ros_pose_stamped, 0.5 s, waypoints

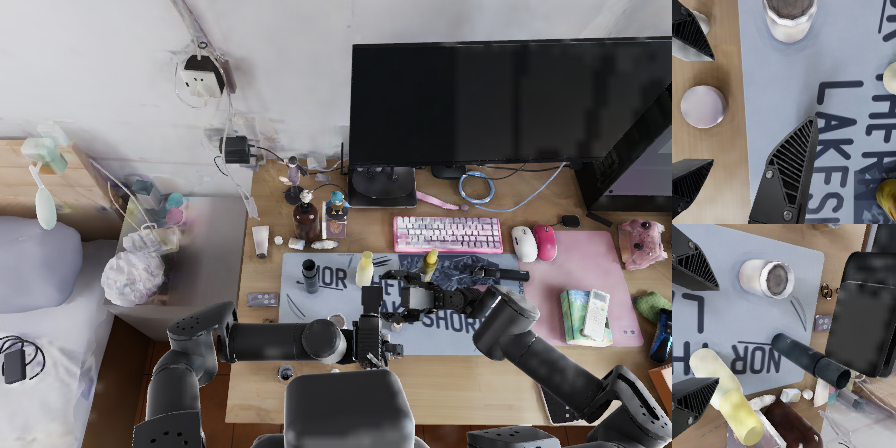R 412 -108 147, 27 67 -69, 95 -6 31, 79. L 273 -94 101, 10 -15 -98, -5 -99 14, 86. Camera 38 7 1233, 46 0 -89, 1 -100 0
right_pose: {position: {x: 0.4117, y: -0.1083, z: 0.1473}, orientation: {x: -0.631, y: -0.670, z: -0.364, w: 0.143}}
right_gripper: {position: 0.0786}
left_pose: {position: {x: 0.2733, y: -0.0945, z: 0.1005}, orientation: {x: 0.996, y: -0.019, z: 0.052, w: 0.072}}
left_gripper: {position: 0.0863}

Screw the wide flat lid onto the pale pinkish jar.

right_pose: {position: {x: 0.3983, y: -0.1189, z: 0.1140}, orientation: {x: -0.625, y: -0.648, z: -0.382, w: 0.209}}
right_gripper: {position: 0.0790}
left_pose: {position: {x: 0.2403, y: -0.1024, z: 0.0588}, orientation: {x: 1.000, y: -0.003, z: 0.002, w: 0.000}}
left_gripper: {position: 0.0872}
